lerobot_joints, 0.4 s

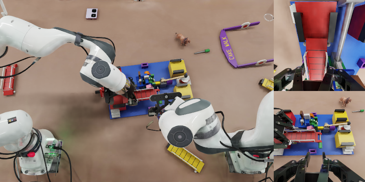R joints 60 -9 21 -148 -43 139 108, 150 -92 176, 50 4 -86, 14 -99 3, 36. L joints 21 64 -82 -137 90 131 144, 228 26 105, 4 -36 -93, 99 14 -1, 52. Camera -94 15 1027, 35 1 -94, 1 -100 -1
{"right_j1.pos": 60.0, "right_j2.pos": -8.9, "right_j3.pos": 21.4, "right_j4.pos": -148.0, "right_j5.pos": -43.4, "right_j6.pos": 138.9, "right_j7.pos": 108.1, "right_grip.pos": 43, "left_j1.pos": 21.5, "left_j2.pos": 64.4, "left_j3.pos": -81.7, "left_j4.pos": -137.0, "left_j5.pos": 90.0, "left_j6.pos": 131.1, "left_j7.pos": 144.0, "left_grip.pos": 61}

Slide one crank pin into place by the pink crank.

{"right_j1.pos": 57.7, "right_j2.pos": -4.8, "right_j3.pos": 21.1, "right_j4.pos": -147.6, "right_j5.pos": -48.2, "right_j6.pos": 141.5, "right_j7.pos": 111.2, "right_grip.pos": 43, "left_j1.pos": 22.4, "left_j2.pos": 64.2, "left_j3.pos": -81.9, "left_j4.pos": -138.0, "left_j5.pos": 90.3, "left_j6.pos": 131.2, "left_j7.pos": 143.3, "left_grip.pos": 14}
